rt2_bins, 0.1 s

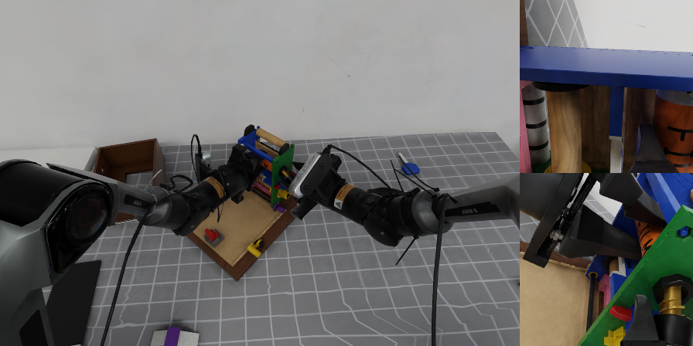R 410 -16 133, 70 63 -33, 71 -62 34, 42. L 455 51 132, 74 -65 -19, 14 -12 98, 28. Camera 11 38 597, 66 2 -75, 0 -100 -3

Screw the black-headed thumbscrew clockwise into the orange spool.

0 126 126 129 129 126 128 147 128 128 128 128 128 128 255
